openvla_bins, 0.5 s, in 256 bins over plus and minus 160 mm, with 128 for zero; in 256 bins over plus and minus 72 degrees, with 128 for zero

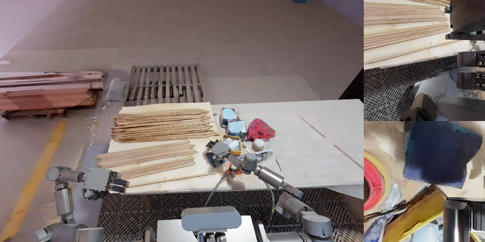R 248 248 1376, 15 62 77, 12 76 -64, 121, tips -61 -29 152, -101 -167 146, -76 -186 143, -5 -90 65. L -333 345 965, 10 65 76, 95 -29 13, 45, tips -57 82 129, -63 133 123, -41 159 128, -11 105 33. Camera 1239, -1 -67 -74

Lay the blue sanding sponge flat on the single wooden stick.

129 137 137 128 127 128 255 128 128 128 128 128 128 128 128 128 128 128 128 128 128 128 128 128 128 96 128 128 128 128 128 128 128 128 128 128 128 128
